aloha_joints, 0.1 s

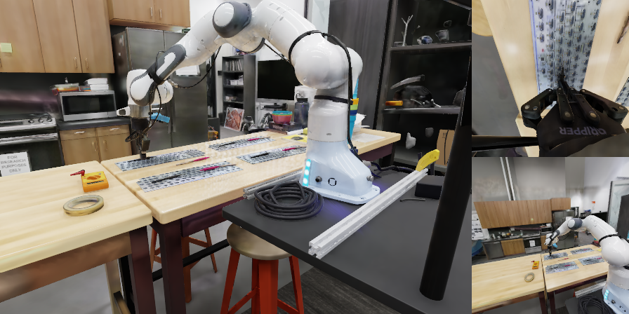R joints 6 54 19 -81 -17 133 -54, 672 262 27, -1 4 -100, -99 13 2, 10. Camera -413 720 358, 71 -64 -29, -67 -74 -1
[0.097, 0.936, 0.338, -1.419, -0.298, 2.317, -0.940, 0.11]

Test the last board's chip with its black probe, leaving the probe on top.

[0.111, 0.937, 0.329, -1.427, -0.327, 2.328, -0.937, 0.00]
